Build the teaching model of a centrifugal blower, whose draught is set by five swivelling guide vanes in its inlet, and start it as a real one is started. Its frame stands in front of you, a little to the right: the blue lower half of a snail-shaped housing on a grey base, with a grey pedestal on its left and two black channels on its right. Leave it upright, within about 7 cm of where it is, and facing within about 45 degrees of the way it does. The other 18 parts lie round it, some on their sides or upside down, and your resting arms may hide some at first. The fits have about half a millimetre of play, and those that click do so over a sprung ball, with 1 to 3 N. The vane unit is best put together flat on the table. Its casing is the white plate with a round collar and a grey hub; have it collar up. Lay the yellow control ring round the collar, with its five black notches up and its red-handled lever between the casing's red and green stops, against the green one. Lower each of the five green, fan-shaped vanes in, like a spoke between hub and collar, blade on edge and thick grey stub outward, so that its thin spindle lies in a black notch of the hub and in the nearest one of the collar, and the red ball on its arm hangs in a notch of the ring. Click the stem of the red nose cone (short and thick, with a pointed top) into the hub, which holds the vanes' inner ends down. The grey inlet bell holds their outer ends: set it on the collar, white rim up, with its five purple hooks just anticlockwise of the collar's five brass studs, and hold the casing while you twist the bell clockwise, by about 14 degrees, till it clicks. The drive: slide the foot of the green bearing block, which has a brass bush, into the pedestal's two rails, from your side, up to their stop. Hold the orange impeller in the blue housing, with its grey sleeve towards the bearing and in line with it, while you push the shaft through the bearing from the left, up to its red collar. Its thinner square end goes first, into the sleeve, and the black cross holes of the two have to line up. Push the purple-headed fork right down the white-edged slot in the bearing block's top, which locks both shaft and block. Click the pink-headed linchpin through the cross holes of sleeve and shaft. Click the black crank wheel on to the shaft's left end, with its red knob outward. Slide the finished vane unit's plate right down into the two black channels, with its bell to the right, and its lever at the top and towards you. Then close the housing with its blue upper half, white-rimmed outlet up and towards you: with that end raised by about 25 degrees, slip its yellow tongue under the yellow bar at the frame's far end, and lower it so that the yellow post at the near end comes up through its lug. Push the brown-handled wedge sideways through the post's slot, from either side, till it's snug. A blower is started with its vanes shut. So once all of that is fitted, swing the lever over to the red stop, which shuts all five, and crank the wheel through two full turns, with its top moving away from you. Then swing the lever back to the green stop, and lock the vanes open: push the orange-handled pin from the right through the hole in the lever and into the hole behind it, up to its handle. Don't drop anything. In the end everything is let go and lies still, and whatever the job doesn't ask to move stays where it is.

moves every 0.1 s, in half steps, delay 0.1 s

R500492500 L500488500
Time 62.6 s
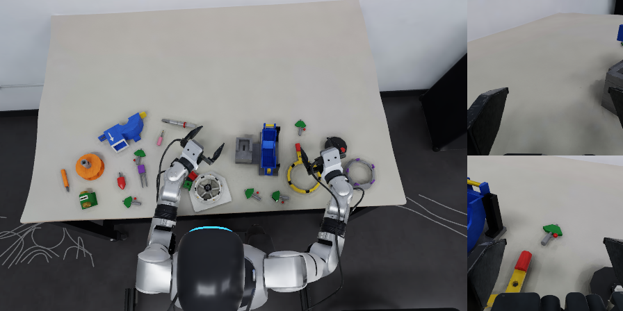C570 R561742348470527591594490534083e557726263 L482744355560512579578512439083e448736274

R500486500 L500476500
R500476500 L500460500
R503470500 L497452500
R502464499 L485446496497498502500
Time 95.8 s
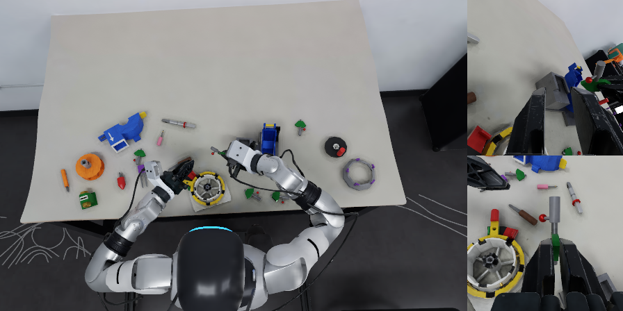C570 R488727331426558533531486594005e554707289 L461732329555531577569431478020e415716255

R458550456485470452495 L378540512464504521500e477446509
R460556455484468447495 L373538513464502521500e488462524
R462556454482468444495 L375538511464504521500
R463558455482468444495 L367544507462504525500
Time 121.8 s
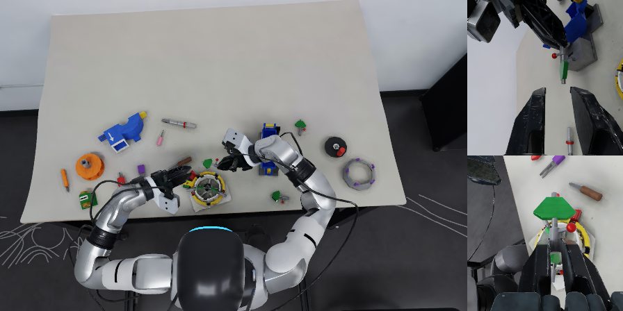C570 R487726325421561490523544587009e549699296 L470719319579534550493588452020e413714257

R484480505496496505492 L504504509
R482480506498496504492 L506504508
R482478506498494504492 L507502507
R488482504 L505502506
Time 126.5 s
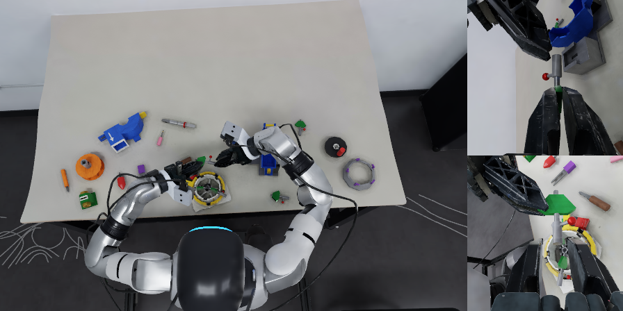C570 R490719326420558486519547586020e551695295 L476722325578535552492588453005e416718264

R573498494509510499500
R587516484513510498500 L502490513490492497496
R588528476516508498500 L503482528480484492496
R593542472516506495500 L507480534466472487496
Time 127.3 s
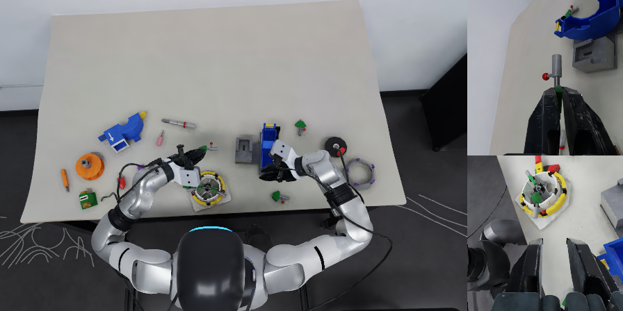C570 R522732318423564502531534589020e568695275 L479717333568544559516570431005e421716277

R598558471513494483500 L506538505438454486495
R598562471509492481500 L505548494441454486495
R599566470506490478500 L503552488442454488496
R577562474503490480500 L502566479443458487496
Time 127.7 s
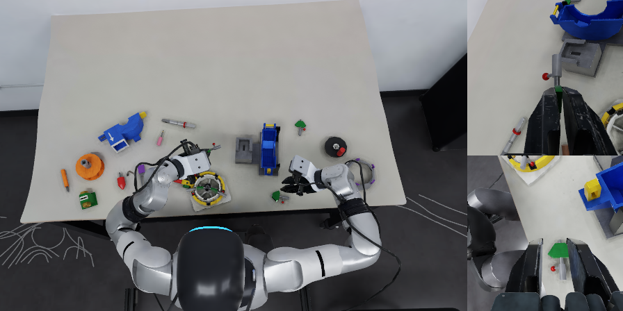C570 R537742312429570502529527592020e571695268 L482722332557558557541540418005e428716285

R548542485501494487500 L498546484462468495496
R534540485497496490500 L498548480464466494496
R523540488497498492500 L505558466458464493496e492484506
R517542490497500492500 L520576439447464484496e501512492
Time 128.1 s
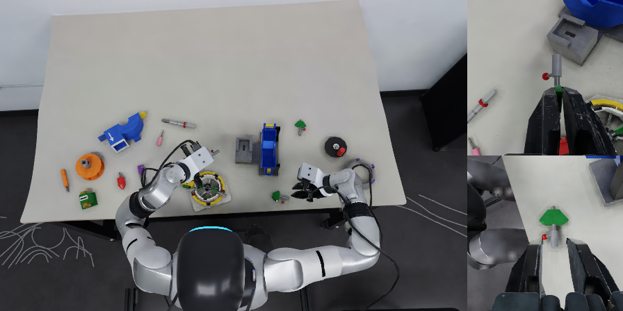C570 R543749311433574500527524593020e571697267 L481731331547568556558523422005e432718287

R509532491496500495500 L517574441453468482496
R507528493496502495500 L517570445459476485496
R507520493496502495500 L509552471480488492496
R508514494 L508536487492496496496e488506484
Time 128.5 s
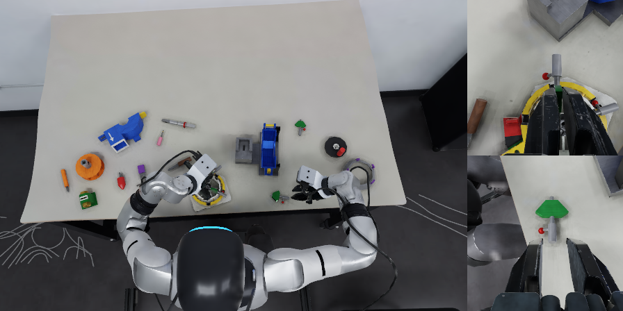C570 R543752310433575499526524593020e570699267 L483743322545577546571500430005e431721285

R510510493 L503524498e481494491
R510508493 L503518500
R510508493 L509510499
R511508495 L504504499
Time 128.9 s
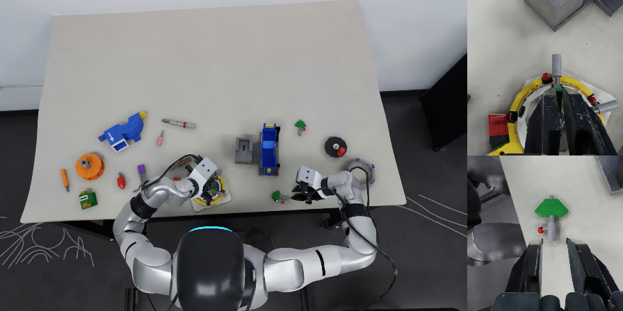C570 R543753310434575499526524593020e570700267 L483747322545577546572500430005e430721283

R509506496
R508504497
R503502498
hold
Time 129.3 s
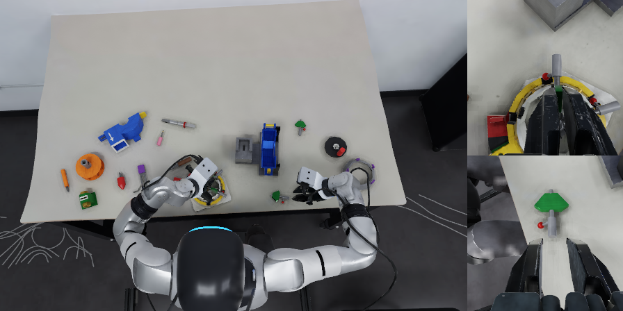C570 R544753310435576499527525593020e570700267 L483747322545577546572500430005e430721283

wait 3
L500506500
L500512500
L498512501
L498512501e489490498
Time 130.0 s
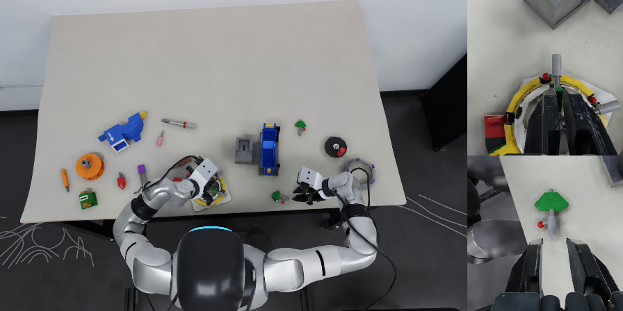C570 R544753310435576499528525593020e570700267 L484749322545577546572500430005e429721282

L500514500e489490498
L499512498
L501510502
L497512502
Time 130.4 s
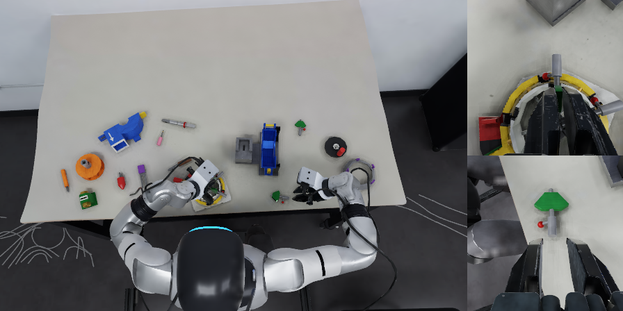C570 R544753310435576499528525593020e570700267 L484750321545577546571500430005e428721282

L497512502
L496510501
L497506500
hold
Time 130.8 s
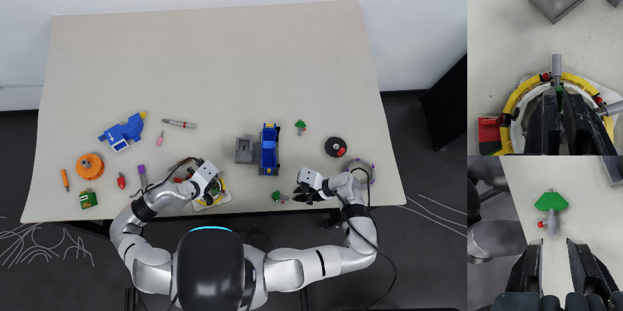C570 R544753310435576499528525593020e570700267 L484752322545576546571500430005e428721281

L497502500
L497502500
L497502500
L497502500
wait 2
R490514500500500500510 L497502500500500503514
R480526500500500500510 L497502500500500503508
R483522500500500500506 L500502500501500502505
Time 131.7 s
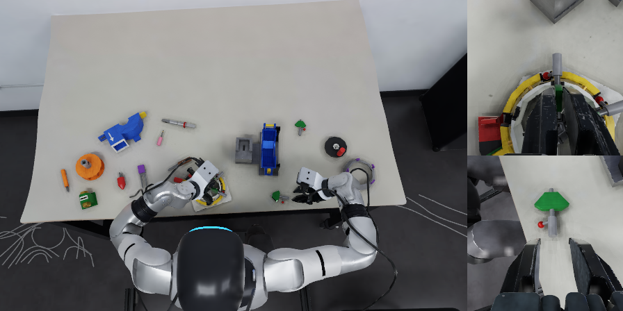C570 R543756310435576499528525593029e570701268 L483752322544577546572501430014e428721281

R482522498 L498488494
R482520498 L494480492
R479522498 L492476489
R484516499 L495482494
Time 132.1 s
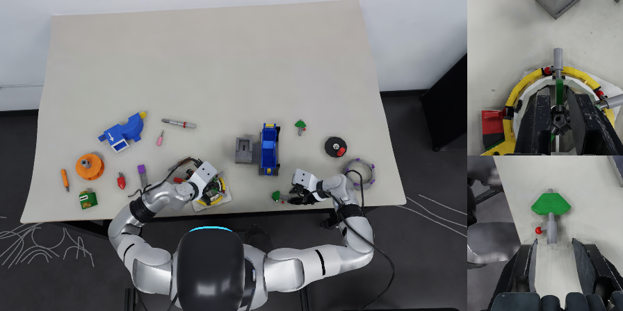C570 R541759309435576499528525593030e569702268 L482751320544577546572501430013e427721281

R490508500 L495484494
R493504500 L495486494
R494502499 L493484493
R496502501 L494484492e484482499
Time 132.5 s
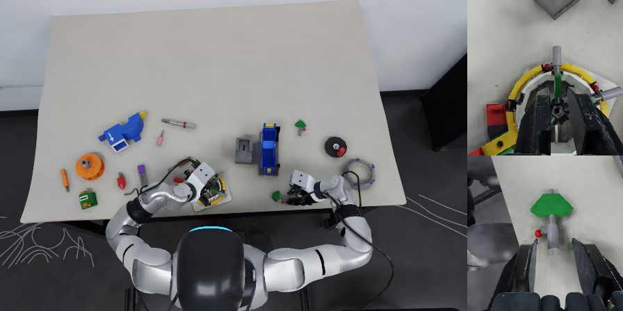C570 R540760309435576499528525593030e569703268 L481748319544577546571501430013e425719280

R496500501 L493482493e484480499
R496500501 L496488495
R496500501 L505492496
L503494500
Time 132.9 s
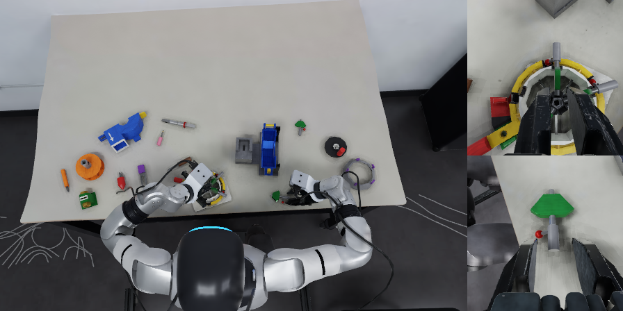C570 R540760309435576499528525593030e569703268 L480747318544577546571501430013e424718280

hold
hold
hold
hold
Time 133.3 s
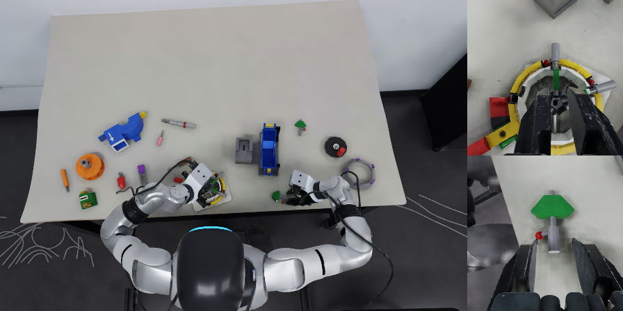C570 R540760309435576499528525593030e569703268 L480746318544577546571501430013e424717280

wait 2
R500500500500500500470
R500500500500500500470
R500500500500500500483
R500500500500500500492
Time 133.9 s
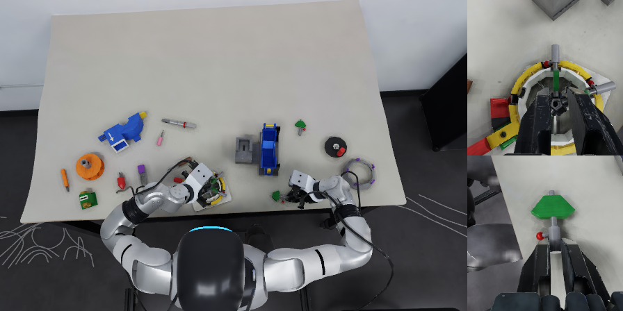C570 R540760309435576499528525593009e569703268 L480746318544577546571501430013e424717280

R500500500500500500492
R500500500500500500492
R500492500 L498492501510510503506
R500482500 L497484502521522505506
R498472501 L490474507537534510500
R495462504503500500492 L490470507544540513500
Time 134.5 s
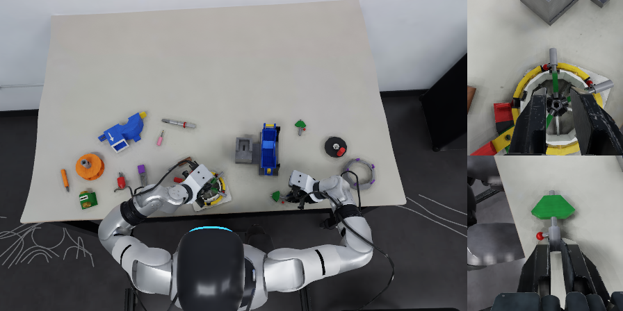C570 R540758309436576498527525593009e570702268 L479744318548573548563509423018e421715278

R482456506507494500492 L490466510553546516500
R469456505510490500492 L497466507555552515500
R450454509516482498492 L497466507559556514500
R441456511519476496492 L501466502559560514500
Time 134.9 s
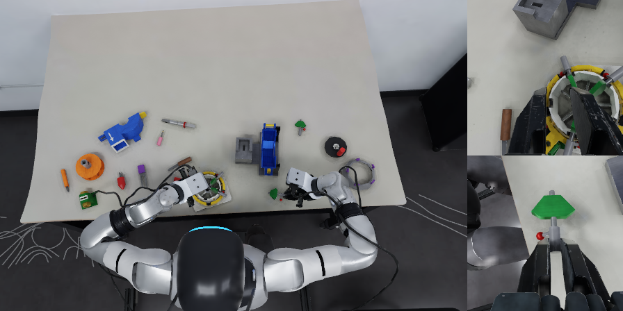C570 R533750310436577498519518596009e570698268 L476738320559559555535543417018e414707271

R432456512525468494492 L498468501561558515500
R432462512529466492492 L498470501559558517500
R429462514530464493492 L498472501558558515500
R431464513531462492492 L494476502557556518500
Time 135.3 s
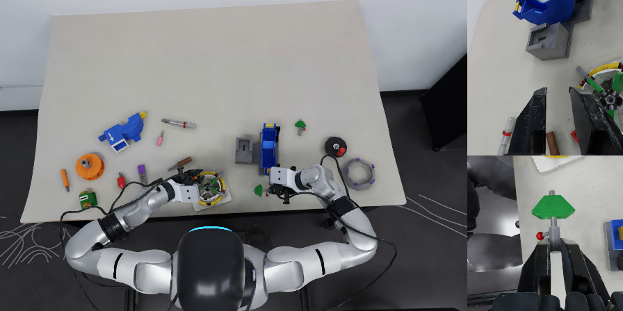C570 R522743312438579498500503600009e569697272 L476732322571547553507569428018e411703267

R436466514530462491492 L490482500557556518500
R438470513530462491492 L489484498556556519500
R442470515530464491492 L486484501556556519500
R445472513530462491492 L487482499557554518500
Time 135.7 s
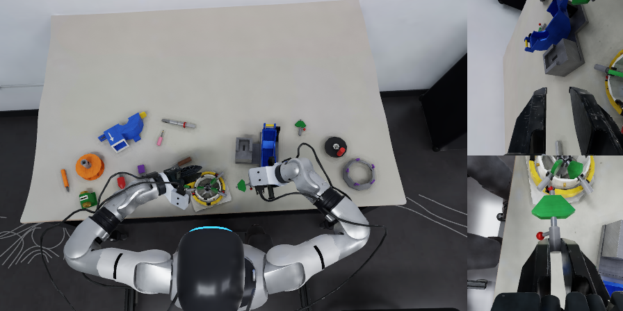C570 R510737315442581500477484596009e565697279 L475727322583538541480589459018e412702268

R449474515532464489492 L483486500556554516500
R450474516532462489492 L483490500555554517500
R453474517533462491492 L481490501555552517500
R454476518531462492492 L480496500553550519500
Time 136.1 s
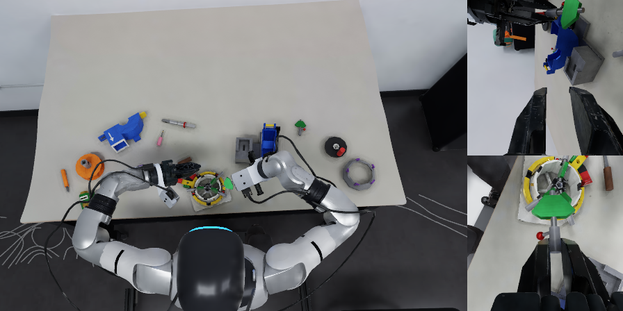C570 R500731318446584502453468583009e560697287 L474723323592533523466594503018e415705275

R460478519531462492492 L478496501553550519500
R461478521533462491492 L476498505554548520500
R465478523533462491492 L473502507554546523500
R465480520533462491492 L474506509555546525500
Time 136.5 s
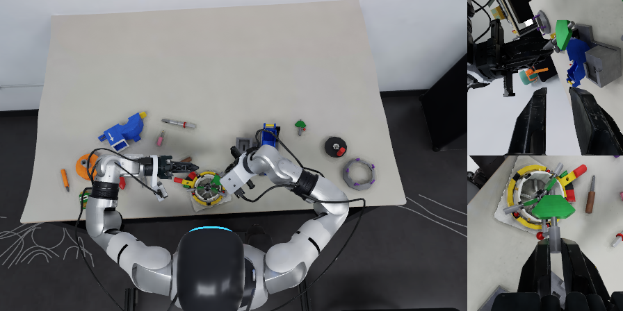C570 R492727321449586506434457561009e555696292 L472720323593535505466583545018e420703283

R469480522533462491492 L479506505555550522500
R472482523533462491492 L482512503554552520500
R476484522530464493492 L494516499541542515500
R482486520527468493492 L504528495527532510500
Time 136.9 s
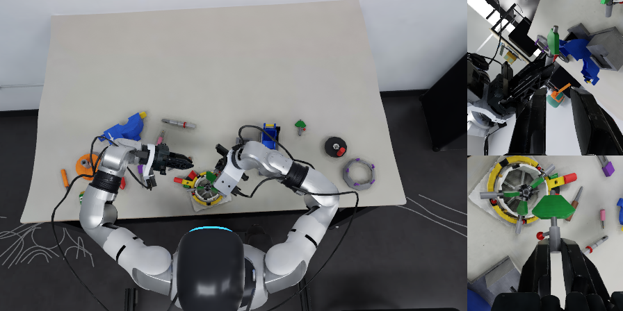C570 R487725324451587510421451535009e550694296 L470719324588546492477558578018e420695285

R487488517524472495492 L512528496515518507500
R491490514521478495492 L517520500511510505500
R495492511516484498492 L517516500506504501500
R494492509512486499492 L517510500e502488503
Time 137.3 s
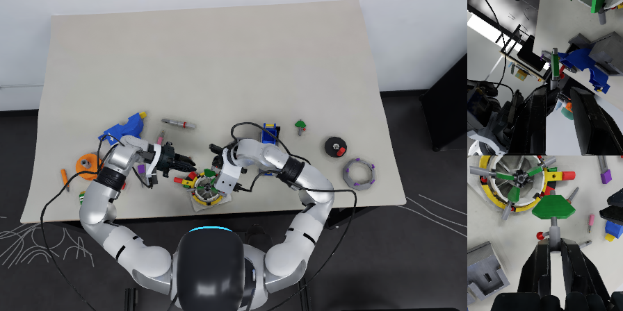C570 R485724326452587513415451518009e547693298 L473723323586550487482553583018e421693287

R496492508507492500492 L511506502e501486502
R497494507 L506504501
R497494502 L500506503
R497492502 L498500504
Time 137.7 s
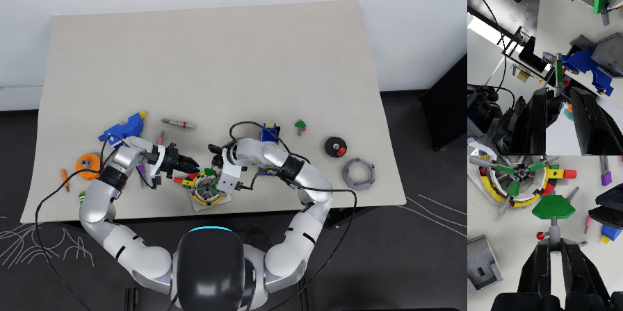C570 R485724327453587514414451513009e546693298 L474724323586549486483553583018e421692287

R497492502 L498500504
R497494502 L499498506
R497496502 L499498506
R498496501
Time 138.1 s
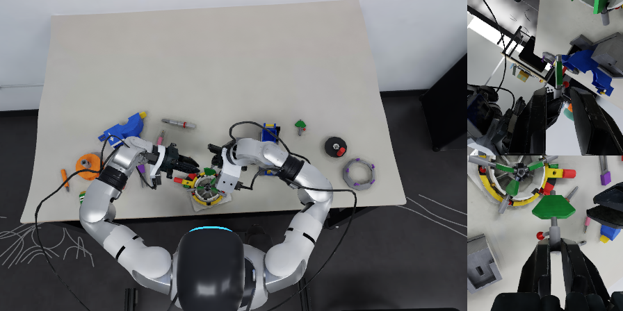C570 R485723327452587514414451513009e546693298 L474724323586549487483553583018e421692287

hold
hold
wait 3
L510506497
L518512497498500501500
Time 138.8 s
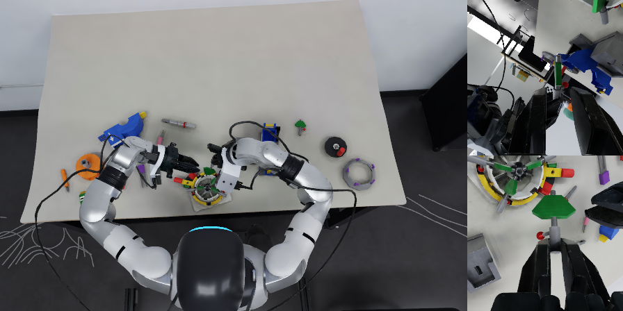C570 R485723327452587514414450513009e546693298 L475724323586549488482552584018e422692287

L522514496
L515510497
L512510496e501488502
L512510496e502486503
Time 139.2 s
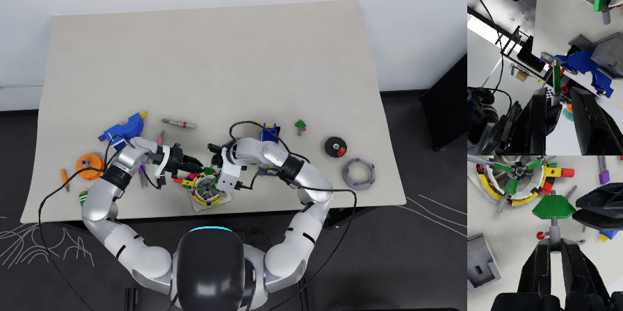C570 R485723327452587515414450513009e546693298 L477725323586550488482552583018e422692288

L514512495
L511516495
L514510495
L509508496
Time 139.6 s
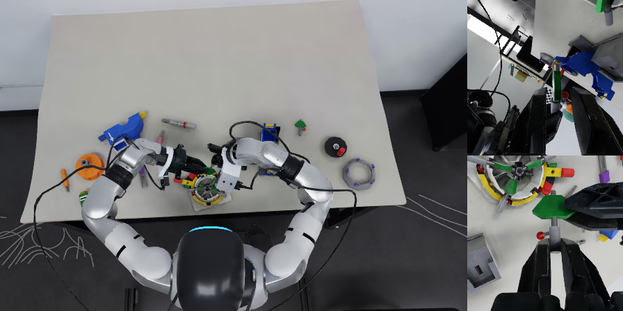C570 R485723327452587515414450513008e546693298 L480727323586550488482552583018e423691289

L505504496
hold
hold
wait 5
L500502500498500501481
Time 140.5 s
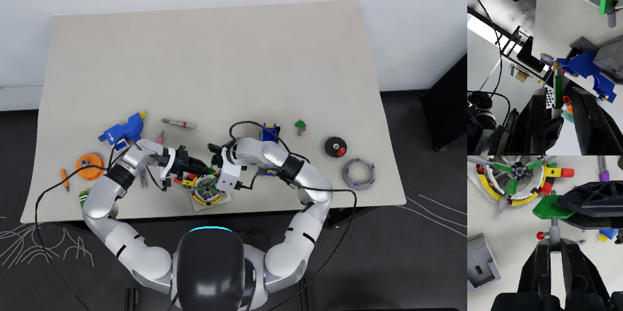C570 R485723327452587514414450513008e546693298 L480727323586549487482553583018e423692289

L500502500498500501481
L498500501500498500493
hold
hold
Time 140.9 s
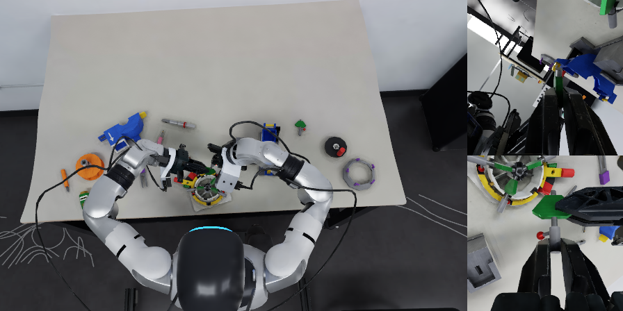C570 R485723327452587514414450513008e546693298 L480727322586549487482553583005e423692289

hold
hold
R500500500500500500514
R500500500500500500513
R500500500500500500510
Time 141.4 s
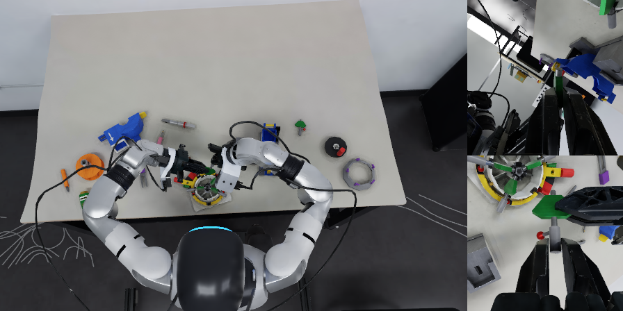C570 R485723327452586515414450513019e546692298 L480728323586550488481553583005e423692289

hold
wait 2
R506490498
R512478496
R523468494
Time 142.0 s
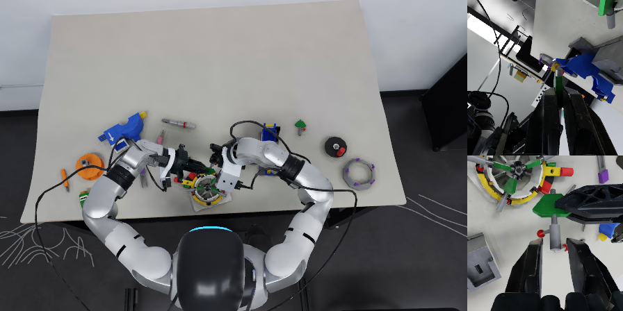C570 R486721327452586515415450514020e548692298 L480728323586550488481553583005e423692289

R529462492498502501500
R548474498496516508500
R562488504493528517500
R579510517489546525500 L500504500496492505496e500484500
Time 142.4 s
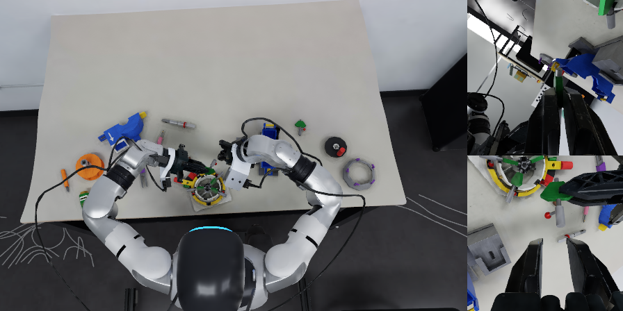C570 R495717328450585519418447523020e554690293 L480728323586550488481553583005e423691289

R581520523488554531500 L498506501491484511496e499480498
R578526525489560535500 L498514501486474518496
R576526529489562535500 L496522498479466522496
R571526530489562535500 L496520498479462525496
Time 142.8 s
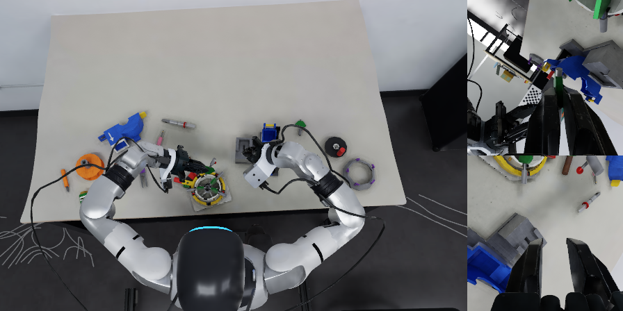C570 R511722332444577532444437554020e564692282 L480729323582557496465555576005e422689288

R571526533487564537500 L496518498478460528496
R568526532487566537500 L498516497476458528496
R568526532487566537500 L498516497476458528496
R565528532489568535500 L496518495476456528496
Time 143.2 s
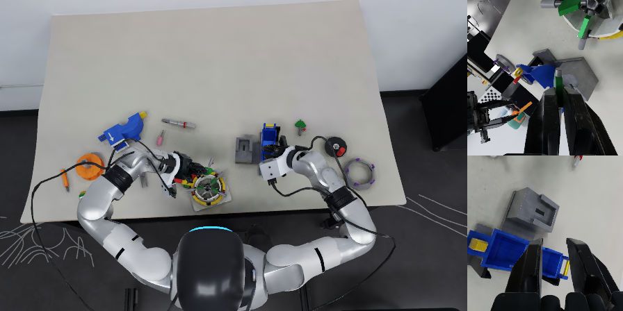C570 R524728338445567551490434575020e569694273 L478732324569572510435554554005e423686288

R565530532489568535500 L495520496476456528496
R565532532486568535500 L497522492473458527496
R564532530486568535500 L498520494474456526496
R564536530486568535500 L496520495476456528496
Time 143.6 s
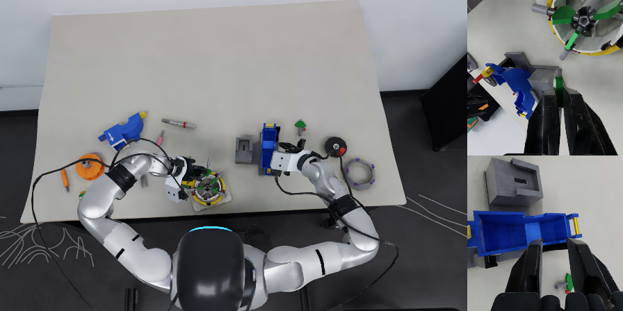C570 R533732343454561565529441576020e570696270 L478735324554583515418548532005e424684289

R563538529485568533500 L494522495474456529496
R557538528483568535500 L494524495474456529496
R556538526483568535500 L492524496474454529496
R554542523483568535500 L492522496477454529496
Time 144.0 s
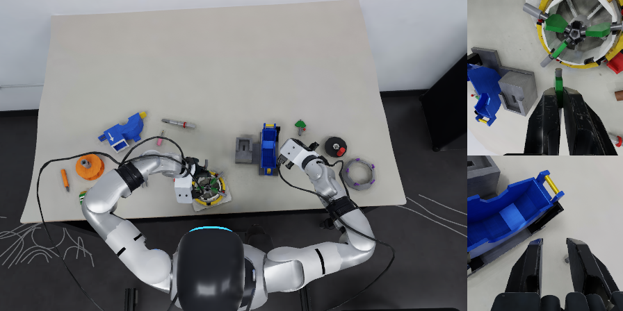C570 R542738348470558576568458560020e569701271 L477738323535592515406535504005e427683291

R552540521482568533500 L490520497477454529496
R550540521482570533500 L489520498477454529496
R544542520482568533500e470548524 L490520497477454529496
R538538522483568532500e466548527 L488522501479456530496
